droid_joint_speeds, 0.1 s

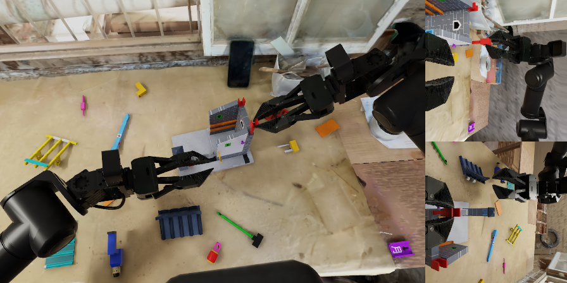R joints -57 -61 48 -102 -47 20 74, 430 -115 207, -15 87 -48, 99 17 1, 13. L joints -3 66 -15 -139 56 16 -30, 332 15 195, 19 -97 -18, -98 -19 -1, 17. Camera 164 16 718, 40 -3 -91, -7 -100 0

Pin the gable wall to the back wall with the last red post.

[0.10, 0.02, 0.04, 0.05, 0.07, -0.14, -0.03, 1.00, 0.00, 0.00, 0.00, 0.00, 0.00, 0.00, 0.00, 0.82]
